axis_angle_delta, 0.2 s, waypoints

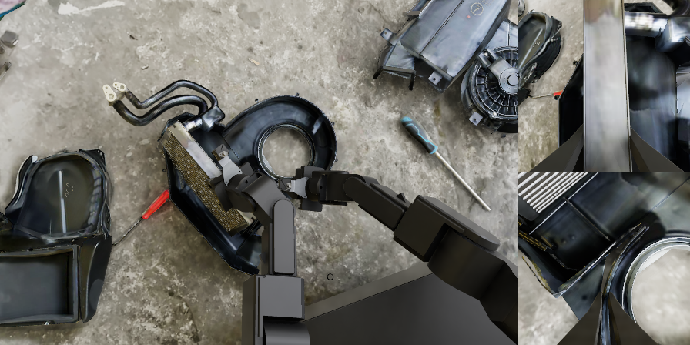R 467 88 60, 27 58 -77, 92 -40 2, 6. L 537 242 145, 45 48 -75, 34 -87 -35, 31. Camera 373 196 1465, 11 -4 -99, -34 -94 0

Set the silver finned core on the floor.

right position: -1.6 -1.5 -2.1; rotation: -0.71 0.71 0.00 3.2; gripper: 0.0
left position: 0.0 0.0 -0.6; rotation: 0.44 -0.39 0.81 0.3; gripper: 0.0
